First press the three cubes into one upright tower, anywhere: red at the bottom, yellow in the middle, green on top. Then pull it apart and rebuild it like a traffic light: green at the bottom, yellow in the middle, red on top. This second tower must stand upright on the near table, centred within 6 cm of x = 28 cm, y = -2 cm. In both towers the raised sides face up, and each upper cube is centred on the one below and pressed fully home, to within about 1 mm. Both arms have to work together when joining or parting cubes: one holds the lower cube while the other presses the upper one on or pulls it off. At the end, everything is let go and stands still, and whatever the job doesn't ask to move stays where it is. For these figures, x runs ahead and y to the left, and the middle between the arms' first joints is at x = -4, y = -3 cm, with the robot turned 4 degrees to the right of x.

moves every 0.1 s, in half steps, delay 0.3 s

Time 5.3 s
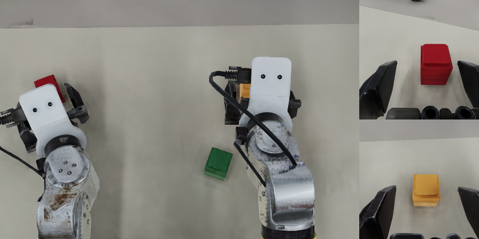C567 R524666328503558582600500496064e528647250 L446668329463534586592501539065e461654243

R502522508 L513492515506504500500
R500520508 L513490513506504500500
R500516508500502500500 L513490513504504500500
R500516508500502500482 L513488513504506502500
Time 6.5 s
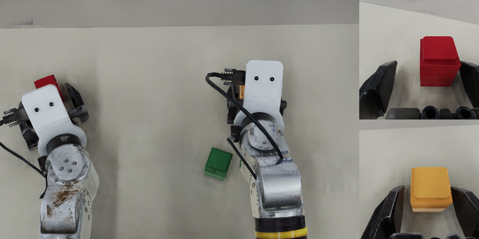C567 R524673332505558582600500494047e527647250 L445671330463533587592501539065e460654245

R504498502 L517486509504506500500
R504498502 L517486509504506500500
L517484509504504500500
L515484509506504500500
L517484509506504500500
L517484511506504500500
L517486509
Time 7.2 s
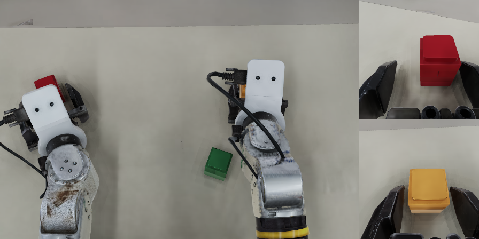C567 R525673332505557582600500494047e527647250 L445672330463534586592501539065e460654245

L517486509504504500500
L517484509504506500500
L517484509504506500500
L517484509506504500500
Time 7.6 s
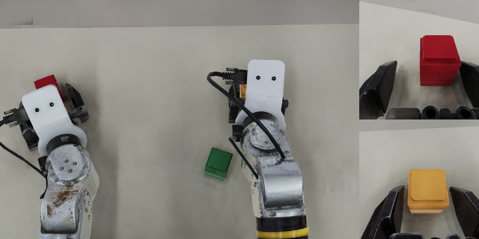C567 R525673332505557582600500494047e527647250 L445672330463533587592501539065e460654245

L517484509506504500500
L517484509506504500500
L517486509504504500500
L517486509
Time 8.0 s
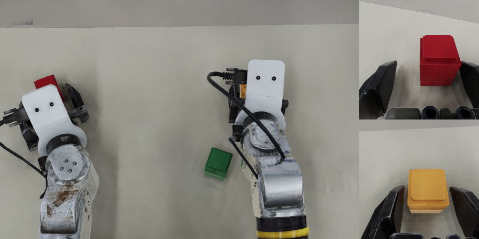C567 R525673332505557582600500494047e527647250 L445671330463533587592501539065e460654245

L517486509504504500500
L519486509504506498500
L519486509504506498500
L517486509504504500500
L515484509504504500500
L515484509504504500500
L521480513506506500500
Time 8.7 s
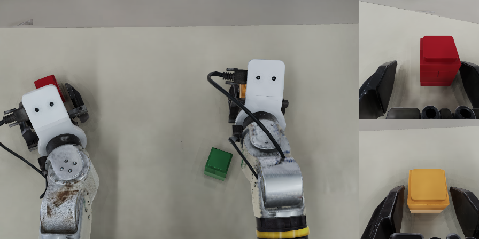C567 R525673332505557582600500494047e527647250 L445671330463534587592501539065e460654245

L525474517508508500500
R500500500500500500468 L525476517508508500460
R500500500500500500468 L523478515506506500460
R500500500500500500482 L521480511506506500466
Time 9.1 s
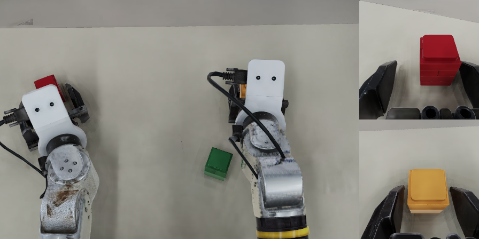C567 R525673332505557582600500494047e527647250 L445672330463534587592501539065e460654245

R500500500500500500484 L519482511506506500484
R500500500500500500484 L519484511506506500485
R500500500500500500484 L519484509506504500485
R498490498500496500490 L522478503504508500490
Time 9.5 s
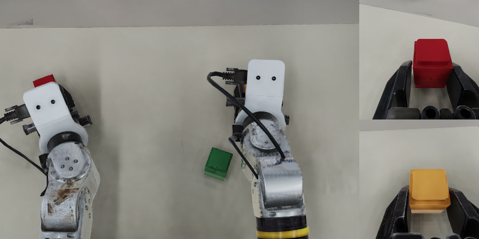C567 R525673332505557582600500494032e528647250 L446671331464533587593501538031e460654245

R496478498502492502490 L528472496504514500490
R487458491502480502490 L543460483504528500490
R477442487502472504490 L552452473506540500490
R465440476500466506490 L562450466506546498490
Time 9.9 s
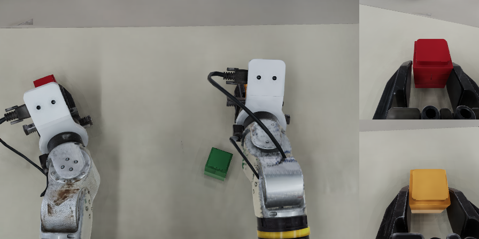C567 R525671332504557582600499495032e529646250 L447670330466533588593501536031e459654243

R454446467498466506490 L570452462506548496490
R445460457500466506490 L572460458506548496490
R441472451500466506490 L572468456506548498490
R439484449500466506490 L571474454506548498490
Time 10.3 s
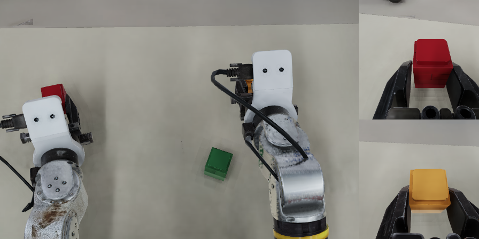C567 R521661329489556582599501513032e532646251 L453665323486533593599501515031e455655236

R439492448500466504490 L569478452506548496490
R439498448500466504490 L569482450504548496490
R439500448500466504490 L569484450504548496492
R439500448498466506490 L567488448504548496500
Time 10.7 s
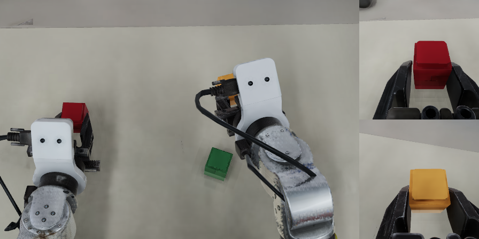C567 R511657321470554579594504533032e535647249 L462662315511533594599500488024e449655229

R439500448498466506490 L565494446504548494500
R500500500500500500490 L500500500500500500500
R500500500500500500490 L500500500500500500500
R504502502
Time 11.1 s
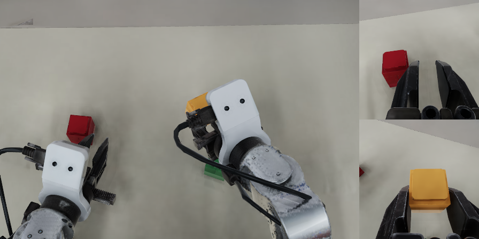C567 R500656312453553571585506552032e536648246 L472663305537534587592499461016e444654224

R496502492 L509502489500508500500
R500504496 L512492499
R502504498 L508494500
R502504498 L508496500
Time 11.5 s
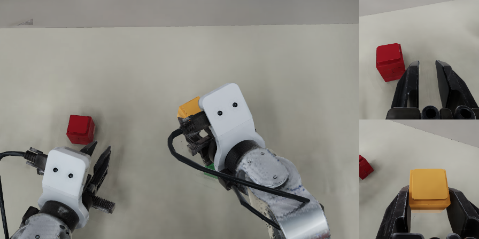C567 R500656312453552571585505553032e536648246 L471664305535535587593500463016e443653222

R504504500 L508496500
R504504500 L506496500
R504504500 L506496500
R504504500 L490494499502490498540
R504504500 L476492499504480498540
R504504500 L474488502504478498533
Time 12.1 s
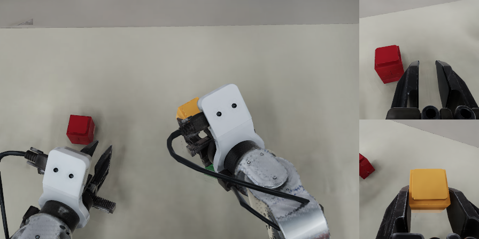C567 R500656312453552571585505553032e536648246 L471663305536534587593499462016e443653222

L478486503506482498514
L480488501504486500505
L482492501504488500500
L484488501504488500500
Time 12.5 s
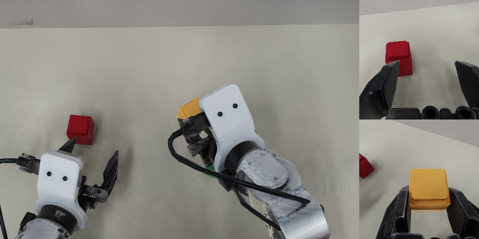C567 R500656312453553571585505552032e537648246 L467663305527533590596498472063e445654220

L486490501504490498500
L486490501504490498500
L488492501504490498500
L496492500504494498500
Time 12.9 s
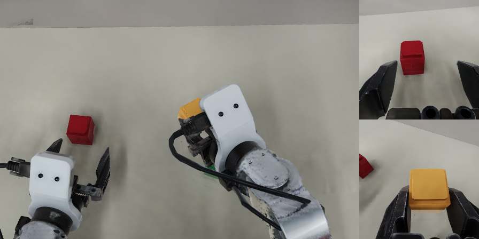C567 R500656312453553571585506552032e537648246 L463662305520532592598498480063e446654219

L502492500
L504492500
L504492500
L504494500
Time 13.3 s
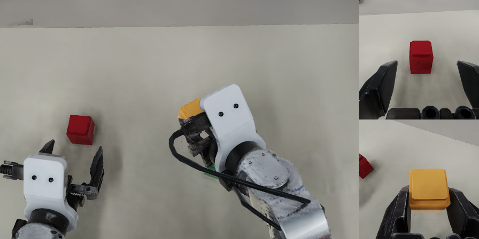C567 R500656312453553571585506552032e537648246 L461662305516532593599498484063e447654219

L504494500
L506494502
L506494502
L506494500
L506494500
L506494502
L506494502
L506494502
L506494502
L506494500
L506494500
L504494500
L504498500
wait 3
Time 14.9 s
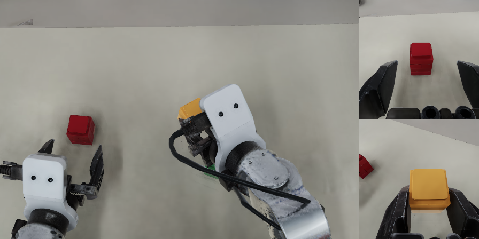C567 R500656312453553571585506552032e537648246 L461661305516531594599498484063e447654219

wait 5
L497508520498498502500
L494516542
L493534551496496502500
L493550545496496502500
L496544530498498502481
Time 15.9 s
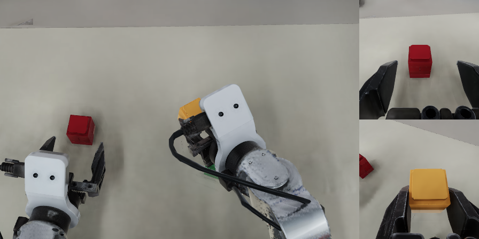C567 R500656312453553571585506552032e537648246 L462662309516530594599498484063e447654221

L499532520500500500481
L503514510500500500461
L502502506500500500469
L502496504502500500484
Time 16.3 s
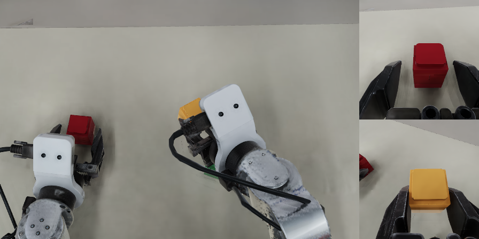C567 R500656312453553571585506552032e537648246 L461670314513533593599499486046e448655226

L502496504502502500485
L502496504502502500485
L502496504500502500485
L508488498500506500490
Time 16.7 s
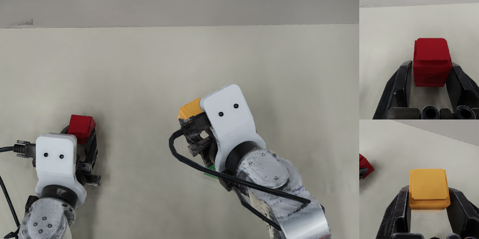C567 R500656312453553571585506552032e537648246 L461671315513533594599499486031e448655227

L514478491500512500490
L531466474502526500490
L544462459502536500490
R491500490500490502490 L557468447502542498490
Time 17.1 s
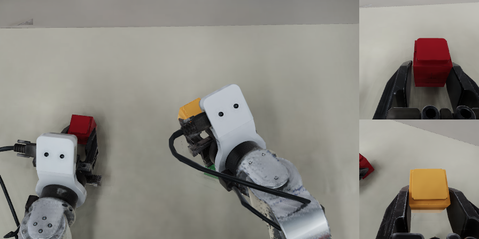C567 R500656312453553571585506552032e537648246 L461669314515533593599500484031e447655226

R481500483500480502490 L563476442502544496490
R462500466500474504490 L563490442502544496490
R447500453500470504490 L561498446502544496490
R439498448502470504490 L548510459502538496490
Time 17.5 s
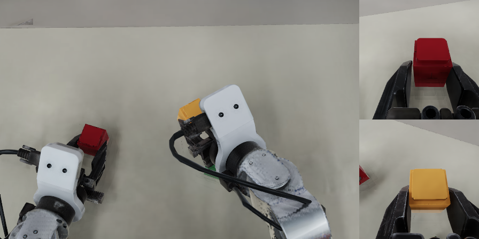C567 R500656311450552569583506556032e537648245 L469666305535534587593500462031e442653222

R437496448502470504490 L534518472502532496490
R456498465500480504490 L517518485500520498490
R460502470500482504490 L506512492500510500490
R460502474500482504490 L502508496
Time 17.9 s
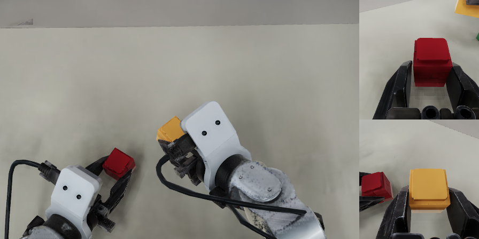C567 R490657303438551560572507569032e538649244 L478667298555532577581499442031e439651219

R458504474500482502490 L500508498
R467504480500486502490 L500506500
R473502488500490502490 L496512496498500500490
R480502493500494502490 L494516494496500502490
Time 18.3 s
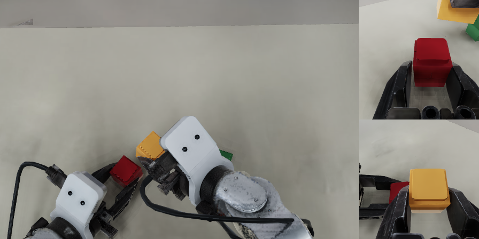C567 R484657299432550553565508576032e538649243 L479669296559532574579498438031e438651218

R484504497 L494518494494498502490
R486502499 L494516496494498502490
R488502499500498500490 L494520494492498502490
R488502499 L493526490488500503490
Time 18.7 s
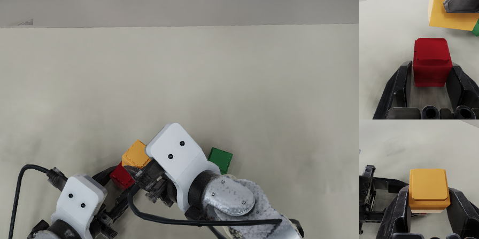C567 R480658297429550550561509579032e537649243 L479671296559533574579498438031e438651218

R490502499 L491528490488500505490
R494500500 L492526492488498505490
L492526492488498505490
L492524492490498505490
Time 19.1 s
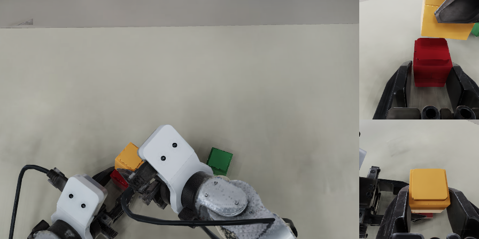C567 R478658296428550549560510579032e536649244 L479671296559533574579498438031e438651218

L494522492490500503490
L492522492490500503490
L492524492490498503490
L492524492490498505490
L492524492490498505490
R498504496500498500490 L494524492490498505490
R498510494498496502490 L492522492490498503490
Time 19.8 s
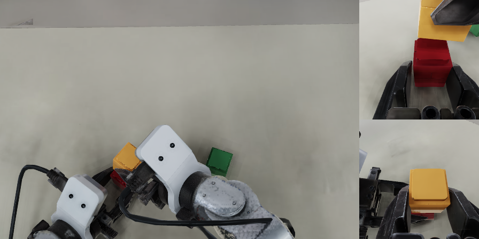C567 R478658296428550549560510579032e536649244 L479671296559532574579498438031e438651218

R500516494 L492522492490498503490
R502520496 L494522492490500503490
R504520496498500498490 L494522492490500503490
R506520496 L491524490488498503490
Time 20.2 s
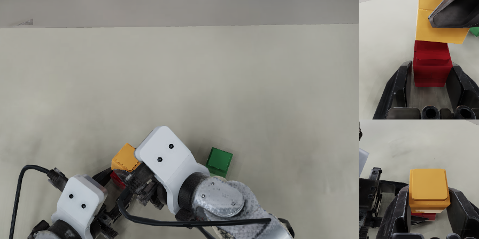C567 R478659296427549548559510580032e536649243 L479671296559532574579498438031e438651218

R504520494496500496490 L492524492488498503490
R502516492494500496490 L492522492490498503490
R497518486492498496490 L492524492490498503490
R495518480492498496490 L492522492490498505490
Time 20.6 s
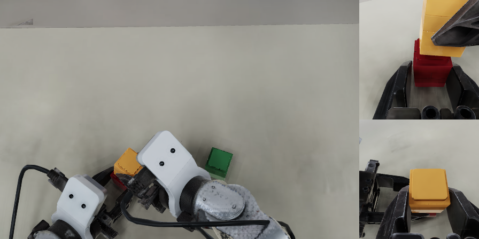C567 R478662296427549548559510580032e536650242 L479671296559532574579498438031e438651218

R491518481492496498490 L492522492488498503490
R491518483490496499490 L494524492488498503490
R493520488492498494490 L494522492490498503490
R493522490492498492490 L492522492490498503490
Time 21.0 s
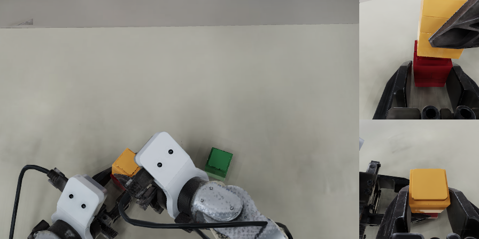C567 R477661295427549548559510580032e536650242 L479671296559532574579498438031e438651218

R497528490493494484490 L493522490490500503490
R499530488493488478490 L494524492490500503490
R505534488493488476490 L494524492490500503490
R511536489491492477490 L493524490488500503490
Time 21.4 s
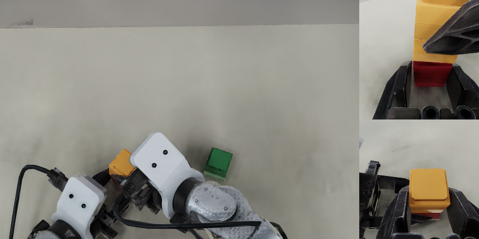C567 R476662296429551548559508580032e535649243 L479671296558532575579499439031e438651218

R517540489489504481490 L495522490488500503490
R521544489487514483490 L495522488488500503490
R523542489487516487490 L497524488488502503490
R525548486483508487490 L497522488490502503490
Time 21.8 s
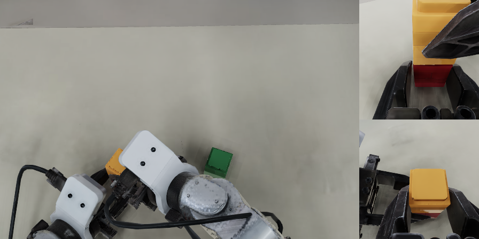C567 R475663296431556545556501583032e535648246 L478671296557532575580499440031e438651218

R527554484481502485490 L497522490490502503490
R527558482479500485490 L495522490490500503490
R529558482479502485490 L495522490488500503490
R500500500500500500490 L495524488488500503490
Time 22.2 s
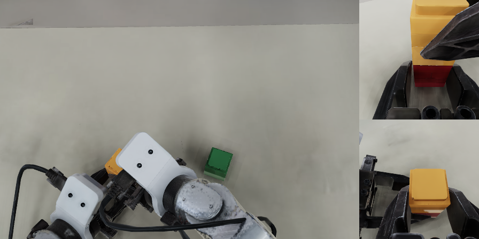C567 R475663296433557548559501581032e534649246 L478671296557533575580499440031e438651218

L495522488490502501490
R504506498 L495520490490502501490
R506512496 L497522490490502501490
R506512496 L497524488488500503490
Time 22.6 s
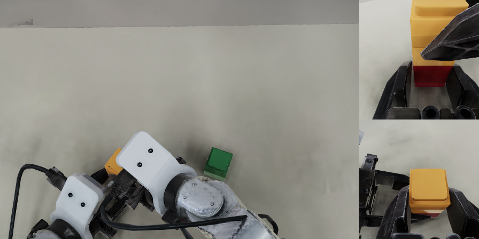C567 R475663296433557547558501582032e534648246 L478671297557533575580499440032e438651218

R506512496 L495524488488500503490
R502504498498500500521 L500506494496502500490
R498496500500498502521 L504488502504502496490
R514492491500498502515 L504494500502502496522
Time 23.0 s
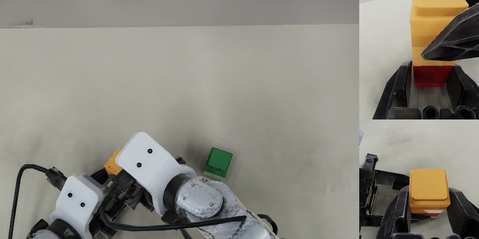C567 R475663296433557547558500582032e534648246 L478671297557532575580499439032e438651218

R529490480 L502498498500500498522
R552486469502498504500 L498498500500500498515
R564486462502494508500
R568480464505490510500
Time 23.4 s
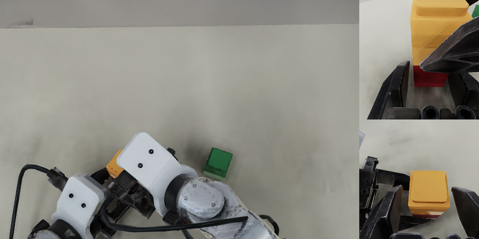C567 R478663295433557548558499582051e537648244 L479671296559532574579498439050e438651218

R567478484507486514512 L498496500
R570482504509486516512 L498492500
R575486518509486516507 L498488500
R551488515507492512500 L496492500
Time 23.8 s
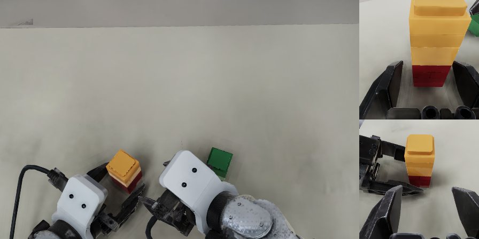C567 R490661289429554545554501584057e547647237 L479671296559532574579498439052e438651218

R553490521507492510500 L496486500
R557496523505490510500 L496482500
R566500526505492510500 L498478500
R557498523505494510500 L498482500
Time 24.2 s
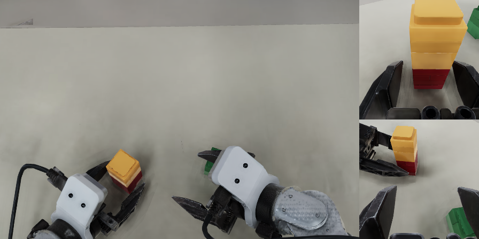C567 R499660292422546541547500588064e555644233 L479669296559532574579499439052e438651218

R539494516502496506500 L498486500
R535494514504496506500 L498484502
R531496512504494508500 L498482502
R533496512504496508500 L498480502
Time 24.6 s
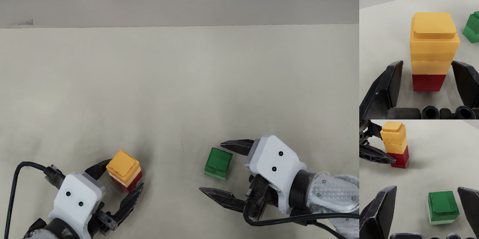C567 R508661295417542538542501591064e557643233 L479666296559532574579498438052e438651218

R529494510502496506500 L498482502
R527494508502496506500 L498484502
R525494511502498506500 L498486502
R518496507 L498484502
